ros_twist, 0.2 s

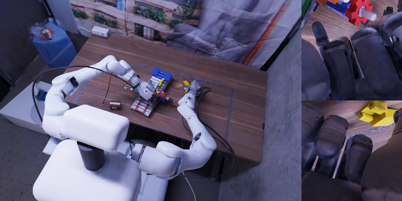R 710 -206 33, 42 39 -82, -69 73 -1, 47, tips -54 -136 241, -51 -195 242, -19 -136 143, 4 -133 146, 21 -137 140. L 480 0 105, 59 -17 -79, -20 -98 6, 24, tips -80 149 215, -79 182 216, -35 142 113, -14 142 110, 7 145 107. Camera -170 -242 1221, 48 18 -86, 34 -94 0

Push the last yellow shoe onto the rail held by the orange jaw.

right_twist: {linear: {x: 0.025, y: 0.008, z: -0.057}, angular: {x: 0.00, y: 0.00, z: 0.01}}
right_gripper: {position: 0.042}
right_thumb: {thumb_x: 0.004, thumb_y: -0.009, thumb_z: -0.002}
right_index: {index_x: 0.004, index_y: 0.012, index_z: -0.001}
right_middle: {middle_x: 0.000, middle_y: 0.000, middle_z: 0.000}
right_ring: {ring_x: 0.000, ring_y: 0.000, ring_z: 0.000}
right_little: {little_x: 0.000, little_y: 0.000, little_z: 0.000}
left_twist: {linear: {x: 0.000, y: 0.000, z: 0.000}, angular: {x: 0.00, y: 0.00, z: 0.00}}
left_gripper: {position: 0.027}
left_thumb: {thumb_x: 0.000, thumb_y: 0.000, thumb_z: 0.000}
left_index: {index_x: 0.000, index_y: 0.000, index_z: 0.000}
left_middle: {middle_x: 0.000, middle_y: 0.000, middle_z: 0.000}
left_ring: {ring_x: 0.000, ring_y: 0.000, ring_z: 0.000}
left_little: {little_x: 0.000, little_y: 0.000, little_z: 0.000}
